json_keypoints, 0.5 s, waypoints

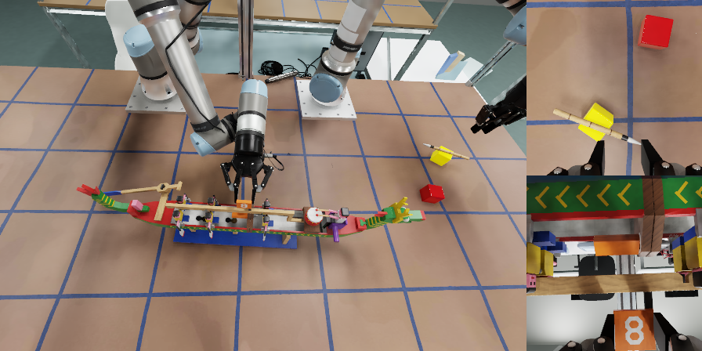R 599 8 204, 96 -6 -26, 7 100 0, 35. L 356 748 220, 0 0 -100, 1 -100 0, 33. Camera 816 17 706, -50 7 -86, 2 100 6
{"right": {"points": [483.0, 15.4, 235.3, 596.8, -19.8, 203.9, 600.4, 35.5, 203.9]}, "left": {"points": [355.7, 747.7, 339.7, 356.0, 721.1, 219.7, 355.7, 774.1, 219.7]}}

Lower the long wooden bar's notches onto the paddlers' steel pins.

{"right": {"points": [483.2, 22.2, 234.8, 598.1, 4.6, 203.4, 599.4, 24.6, 203.5]}, "left": {"points": [355.5, 747.6, 339.5, 355.8, 720.9, 219.5, 355.5, 774.2, 219.4]}}
